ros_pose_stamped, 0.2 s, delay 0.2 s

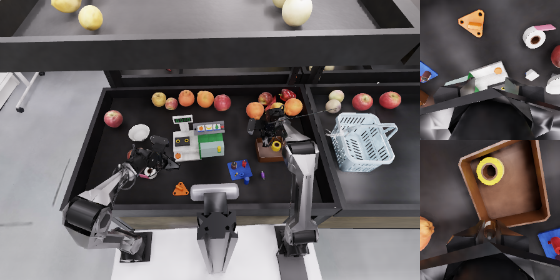R 477 -270 102, 18 -1 -98, -94 28 -18, 16. L 304 180 202, 38 -15 -91, 35 94 -1, 49. Camera -160 -4 1084, 54 0 -84, -3 -100 -2
right_pose: {position: {x: 0.4774, y: -0.2697, z: 0.1022}, orientation: {x: -0.597, y: 0.797, z: -0.059, w: 0.071}}
right_gripper: {position: 0.0156}
left_pose: {position: {x: 0.3035, y: 0.1804, z: 0.2024}, orientation: {x: 0.170, y: 0.963, z: -0.043, w: 0.203}}
left_gripper: {position: 0.0487}

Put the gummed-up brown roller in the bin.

right_pose: {position: {x: 0.4773, y: -0.2703, z: 0.0743}, orientation: {x: -0.598, y: 0.796, z: -0.060, w: 0.072}}
right_gripper: {position: 0.0000}
left_pose: {position: {x: 0.3038, y: 0.1805, z: 0.2025}, orientation: {x: 0.170, y: 0.963, z: -0.043, w: 0.203}}
left_gripper: {position: 0.0486}
